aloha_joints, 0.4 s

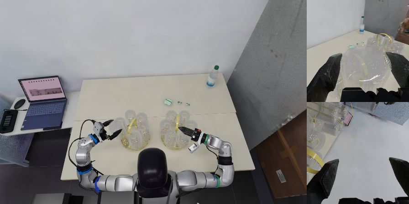R joints -4 -72 -33 -8 -5 -64 27, 236 -149 303, 51 86 -8, -27 25 93, 81. L joints -23 74 39 -12 -72 62 -50, 278 187 310, 61 -78 -15, -78 -62 5, 70. Camera -129 -6 1128, 55 -1 -83, -6 -100 -3
[-0.405, 1.289, 0.681, -0.218, -1.259, 1.090, -0.873, 0.86, -0.075, -1.260, -0.585, -0.132, -0.081, -1.119, 0.476, 0.99]

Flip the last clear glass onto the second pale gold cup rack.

[-0.334, 1.231, 0.706, -0.287, -1.192, 1.063, -0.841, 0.67, -0.056, -1.274, -0.580, -0.137, -0.046, -1.100, 0.481, 1.00]
